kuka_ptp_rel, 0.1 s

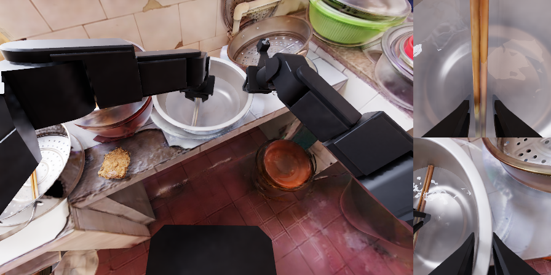R joints -38 21 43 -86 -49 -28 65, 653 -104 93, 46 31 -83, 21 -95 -23, 22. L joints 66 -12 -93 67 90 49 -56, 650 55 39, 17 -2 -99, -11 -99 0, 26. Torso joints 60. Base. Camera 217 26 520, 50 0 -86, 1 -100 0

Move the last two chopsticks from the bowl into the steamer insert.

R: GRIP(19.2)
L: GRIP(20.1)
